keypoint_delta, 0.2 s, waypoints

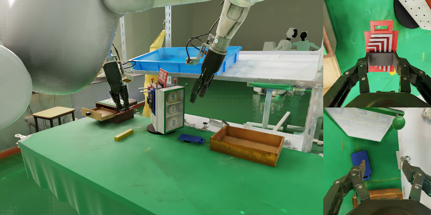R 155 239 954, -26 90 35, 62 -13 78, 72. L -189 318 1060, 30 93 -22, 71 -37 -59, 46. Camera 422, 0 28 96, 100 0 0

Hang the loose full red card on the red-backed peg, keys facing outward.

R496525492516506475500514477 L493500502505493502531491490
